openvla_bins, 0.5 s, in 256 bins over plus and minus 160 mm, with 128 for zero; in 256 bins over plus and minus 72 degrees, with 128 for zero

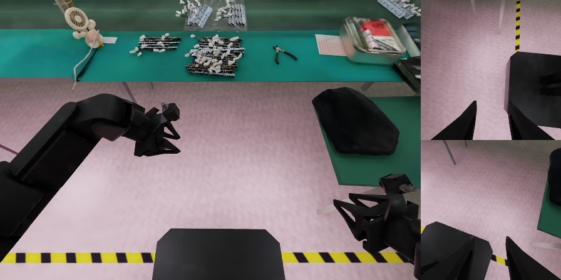R 294 133 403, -22 -22 95, 94 -29 15, 38. L -89 10 477, 64 34 69, 8 86 -50, 38. Base. Camera 544, -1 -50 -87

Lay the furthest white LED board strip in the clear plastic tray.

128 128 128 128 128 128 98 128 128 128 128 128 128 97 148 128 128
